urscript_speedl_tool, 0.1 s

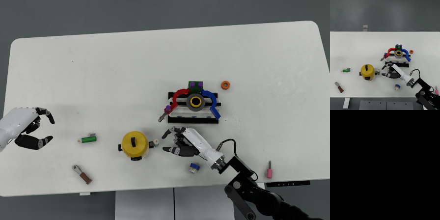R -4 880 173, -99 -12 -8, -8 0 100, 26, tips -42 126 187, -45 172 205, -49 122 152, -69 128 142, -89 134 133. L -312 787 191, 65 76 3, 4 -7 100, 33, tips 37 95 198, 41 163 211, 44 111 155, 65 115 148, 87 119 142. Camera 959, 0 95 30, 100 0 0

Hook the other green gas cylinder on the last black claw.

speedl(in_tool([0.021, -0.018, -0.041, 0.01, -0.07, 0.00]), a=5) # right
rq_move(170) # right
set_thumb([0.000, 0.000, 0.000]) # right
set_index([0.000, 0.000, 0.000]) # right
set_middle([0.000, 0.000, 0.000]) # right
set_ring([0.000, 0.000, 0.000]) # right
set_little([0.000, 0.000, 0.000]) # right
speedl(in_tool([0.031, 0.001, 0.049, -0.04, 0.07, -0.08]), a=5) # left
rq_move(158) # left
set_thumb([0.000, 0.000, 0.000]) # left
set_index([0.000, 0.000, 0.000]) # left
set_middle([0.000, 0.000, 0.000]) # left
set_ring([0.000, 0.000, 0.000]) # left
set_little([0.000, 0.000, 0.000]) # left
